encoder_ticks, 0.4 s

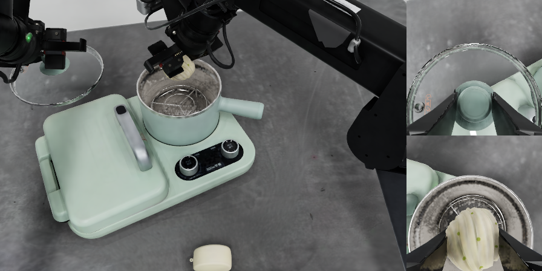R joints 34 125 131 -65 -2 1, 449 -11 186, 38 25 -89, 54 -84 0, 44. L joints -14 100 97 -46 1 0, 461 195 225, 61 -14 -78, -23 -97 0, 30. Camera -41 33 620, 60 -11 -79, -18 -98 0
2431,3468,3534,1303,2031,2058,44,1893,3187,3152,1521,2061,2045,30

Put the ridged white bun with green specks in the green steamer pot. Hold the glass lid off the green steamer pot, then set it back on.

2431,3505,3489,1389,2030,2052,0,1893,3187,3152,1521,2061,2045,0
